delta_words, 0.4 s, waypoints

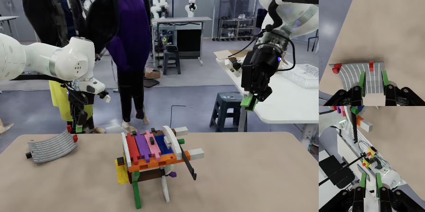R 234 279 574, -45 67 -59, 66 69 29, 21. L -331 473 797, -18 98 -7, 56 5 -83, 32. Camera 567, -1 44 90, 100 2 0

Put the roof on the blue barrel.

R right 0 close 1 L left 16 down 50 near 3 ccw 1 close 1
